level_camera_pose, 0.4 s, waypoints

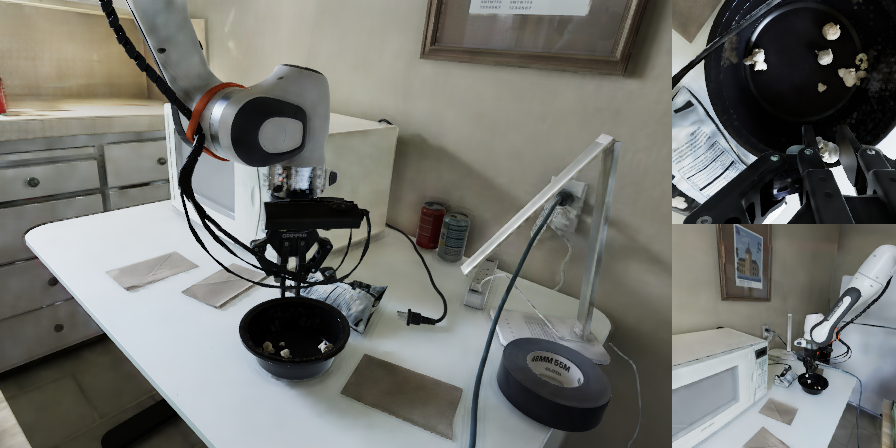R -49 365 613, -1 100 -1, -96 -1 -28, 21. Camera 471, 3 37 93, 100 -8 0
R488591403499600499404499472021

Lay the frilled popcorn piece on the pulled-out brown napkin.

R458593425500600499404500472021
